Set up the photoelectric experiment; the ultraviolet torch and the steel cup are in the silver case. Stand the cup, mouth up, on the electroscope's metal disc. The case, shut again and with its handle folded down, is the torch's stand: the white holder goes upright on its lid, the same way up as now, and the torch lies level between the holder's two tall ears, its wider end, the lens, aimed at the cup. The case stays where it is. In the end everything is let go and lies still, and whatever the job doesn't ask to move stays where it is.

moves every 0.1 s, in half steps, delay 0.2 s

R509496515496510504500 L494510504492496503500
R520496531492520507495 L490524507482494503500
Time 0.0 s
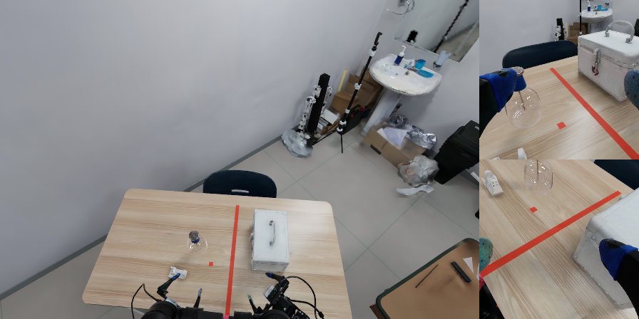C551 R516759307435537567569490572095e545723221 L455751309551491585586508450095e426721223

R532488560491532511485e513516521 L479540511466488508485
R543482579489544515487e524522532 L473554514455484511485
R546480591485550519481 L469562514449480511480
R546480595483552521486 L467566516447480512487
R549476599485554521481 L465566518445480512481
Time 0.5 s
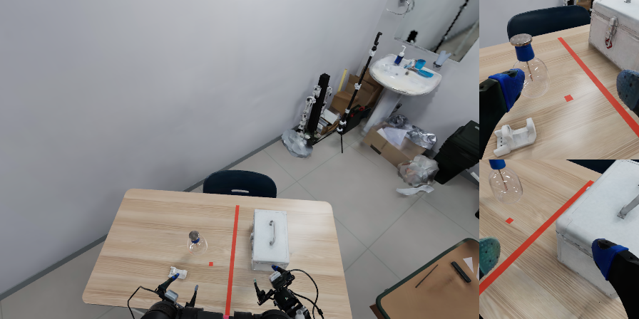C551 R525757322455539580588506547077e546728227 L449762312541522589591503458077e427721223

R546476595485552521487 L465564522447480514486
R538478584487546521484 L468558526451480513481
R533482572489540519490 L472554528453480513487
R525492550489528513491 L478544528461484511486
R518494537493518509500 L486536529468488506491
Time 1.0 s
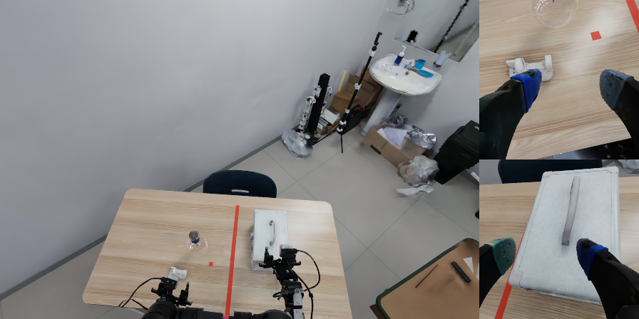C551 R536752344485544589597525503050e543740243 L438781315517569571597500476047e428726227

R509500519496510504500 L489526523476492504491
R502504506 L493520518484494503495
R498508498 L501510512492498501500
R500508498 L506504506
R500506498 L506502504
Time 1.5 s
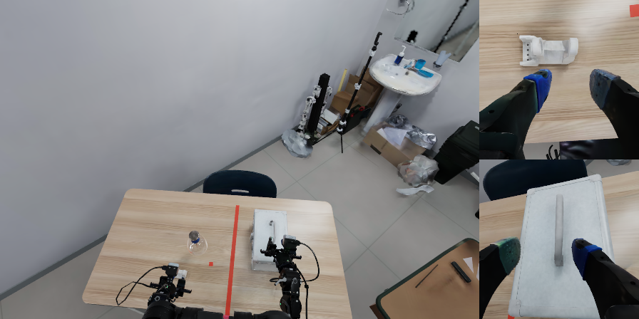C551 R538750349491545589596528495046e542743250 L434787319508581557599501484035e427734235

R502506498 L506502502
R502504500 L506502500
R500504500 L506504500
L504502500
hold
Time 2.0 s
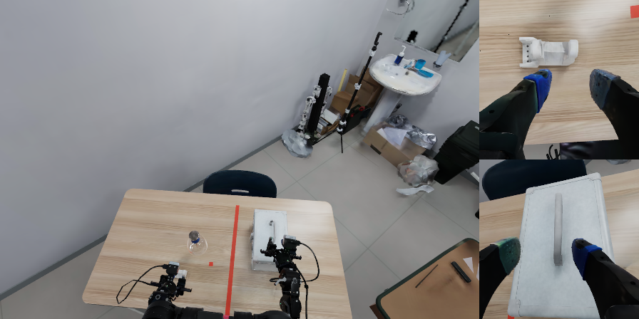C551 R538751348491546588596529494046e542743251 L435787319509582557599501483035e427735236

hold
hold
R503512516500500500494
R504522532500500500494
R505532550500502500489
R504538558500502502492
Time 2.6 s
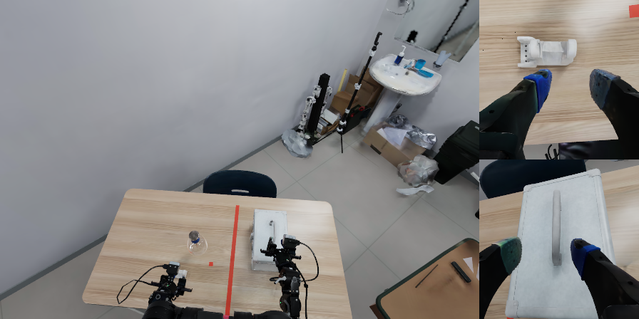C551 R539754351492547588596529494041e541743253 L435787319509582557599501483035e427735236

R501534550500500502491
R503526540500500500494
R501512522502500500469
R499502508502500500471
R498498502500500500484
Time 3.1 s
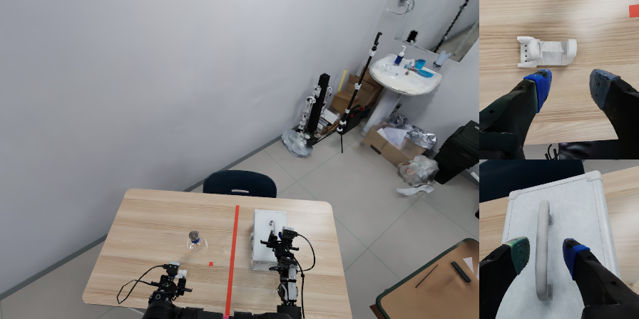C551 R540761361492547588595529493016e540744261 L435787319509582557599501483035e427735236

R498498502500500500491
R498496502502500500491
R498496502502500500491
hold
hold
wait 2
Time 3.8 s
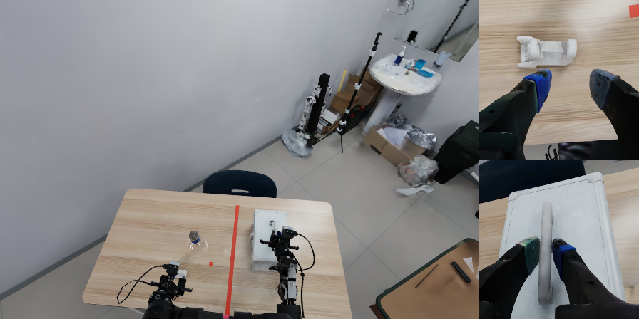C551 R540761361492547588595529493010e540744262 L435787319509582557599501483035e427735236

R502494500
R504488500500500504491
R512480499500500506491
R516472499503500510491
R524466500505500510491
R528464502505500508491
R530464502507502508491
R532464502507502508491
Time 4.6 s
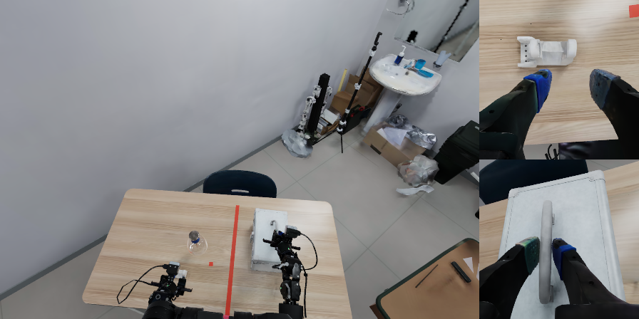C551 R542758361487549586593537493010e542744262 L435787319509582557599501483035e427735236

R536464502507502508491
R538466501507502508491
R538470501507502508491
R540470501507502508491
R542472501507502508491
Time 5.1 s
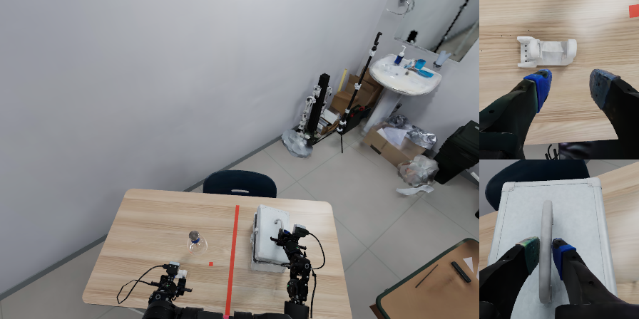C551 R547754360483547587589545493010e544743263 L435787319509582557599501483035e427735236

R542474501507502508491
R542478501506504506491
R544478501506504506491
R548480501507504508491
R548480501507504508491
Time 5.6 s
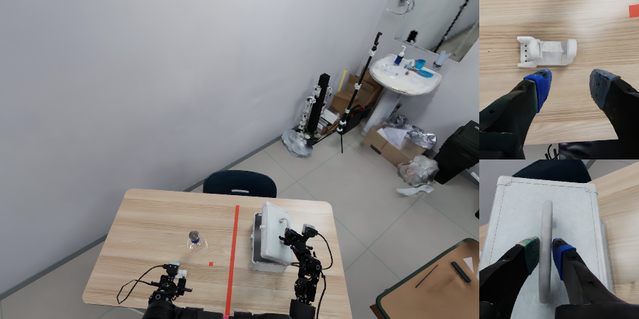C551 R553751359479544587584553493010e547741264 L435787319509582557599501483035e427735236

R548484501506504506491
R548486501506504506491
R548490501507504508491
R548492501505504508491
R548498499505506508491
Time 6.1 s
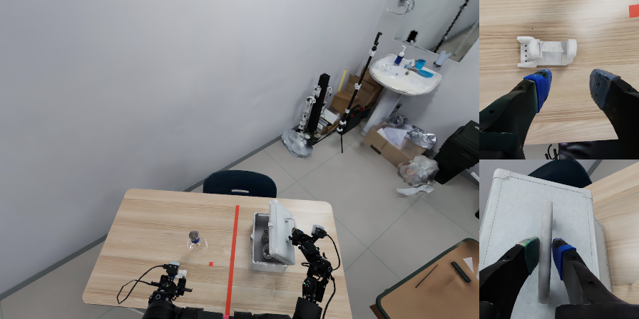C551 R560750359474540588579561495010e550740266 L435787319509582557599501483035e427735236

R548502499503506508491
R548506497503504508491
R546510497503504508491
R544514495501504508491
R540516495501504508491
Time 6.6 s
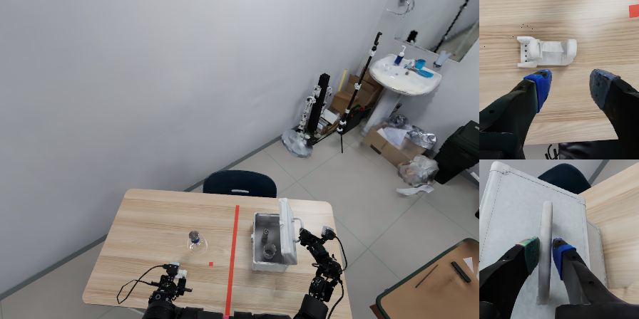C551 R569751359472536589574567496010e553738268 L435787319509582557599501483035e427735236

R532516496500502506491e497498522
R526516496498502506491e493500522
R516508497498502506491
R508504497
R506502498
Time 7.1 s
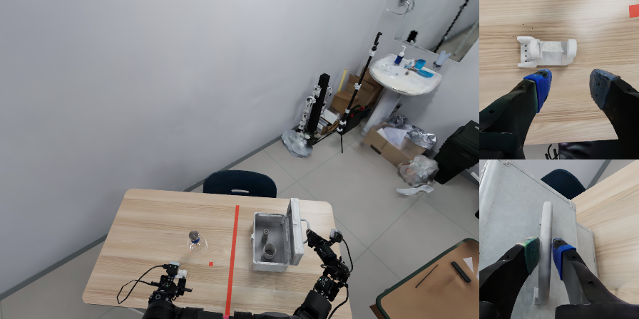C551 R575754359471534589570571496010e553737272 L435787319509582557599501483035e427735236

R504502498
R506502498
R506502498
R504502498
hold
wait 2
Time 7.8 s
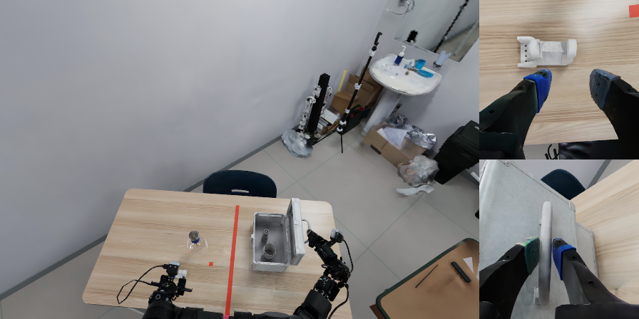C551 R575754359471534589570572495010e553737272 L435787319509582557599501483035e427735236

hold
hold
hold
hold
R500500500500500500519
R500500500500500500519
R500498500502500500515
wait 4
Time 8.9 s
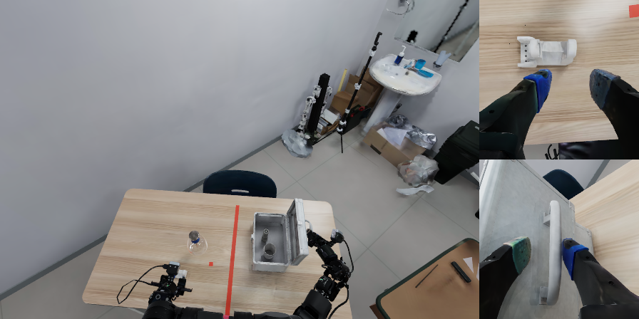C551 R576754359471534589570571495028e554737271 L435787319509582557599501483035e427735236

R507494486
R516488469
R534478436500500496500
R544466415500500494500
R530442406496500474500e500504438
R504424406493498458500e493504430
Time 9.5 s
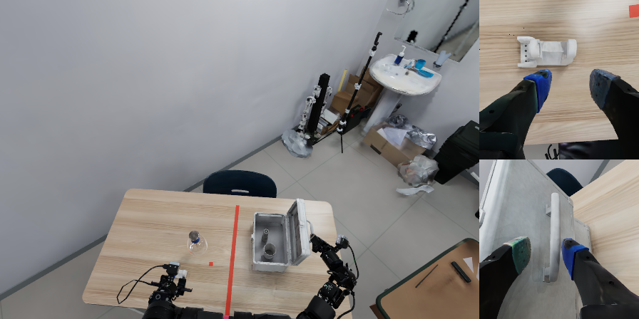C551 R581750348471534590570572495028e554737265 L435787319509582557599501483035e427735236

R467416422492496446500
R439428434486494441500
R404456472482492443500
R382482504481492449500e515478459
R363504525479488457500e539464481
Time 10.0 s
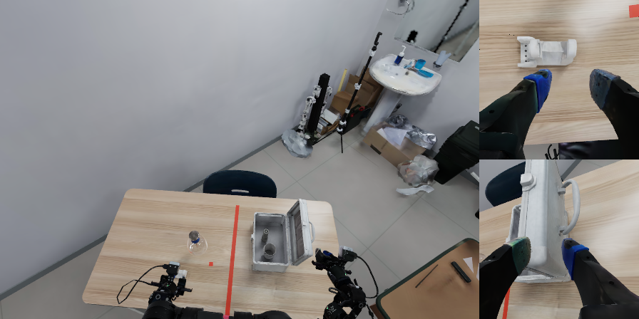C551 R574734331490553584594534490028e555735252 L435787319509582557599501483035e427735236

R368518529477486457500
R378542536478486467500
R390560541480488475500
R419592543479492487500
R437612546480494493500
